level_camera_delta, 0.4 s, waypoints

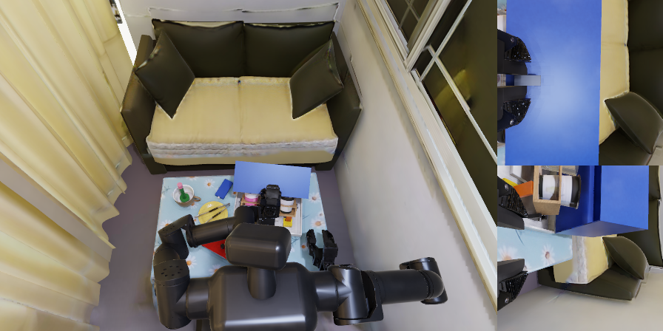R 308 1244 468, 3 37 93, 100 1 -4, 37. L 104 1158 618, 10 54 84, 99 -1 -11, 13. Camera 1392, 1 84 55, 100 -1 0

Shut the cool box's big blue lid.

R500500500500500500501 L494550444503501501495
